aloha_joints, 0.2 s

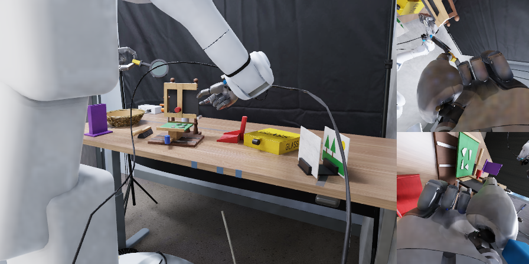R joints -29 -30 -24 -88 3 -23 59, 527 -8 174, -53 75 -39, -74 -19 64, 42, tips -49 -140 237, -46 -189 236, -20 -146 137, 1 -147 132, 19 -153 122. L joints 77 37 -22 -97 58 -60 44, 409 234 329, 55 -78 -30, 46 -2 89, 12, tips -30 159 229, -30 179 230, -8 146 136, 12 148 131, 31 154 121. Camera -554 -615 336, 85 48 -23, 50 -87 1
[1.350, 0.644, -0.378, -1.700, 1.009, -1.041, 0.763, 0.12, -0.030, 0.159, 0.229, -0.030, 0.179, 0.230, -0.008, 0.146, 0.136, 0.012, 0.148, 0.131, 0.031, 0.154, 0.121, -0.502, -0.523, -0.424, -1.543, 0.054, -0.404, 1.032, 0.44, -0.049, -0.140, 0.237, -0.046, -0.189, 0.236, -0.020, -0.146, 0.137, 0.001, -0.147, 0.132, 0.019, -0.153, 0.122]

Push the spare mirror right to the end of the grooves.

[1.350, 0.644, -0.378, -1.700, 1.009, -1.041, 0.763, 0.00, -0.030, 0.159, 0.229, -0.030, 0.179, 0.230, -0.008, 0.146, 0.136, 0.012, 0.148, 0.131, 0.031, 0.154, 0.121, -0.502, -0.516, -0.434, -1.555, 0.053, -0.417, 1.022, 0.47, -0.049, -0.140, 0.237, -0.046, -0.188, 0.236, -0.020, -0.146, 0.137, 0.001, -0.147, 0.132, 0.019, -0.153, 0.122]
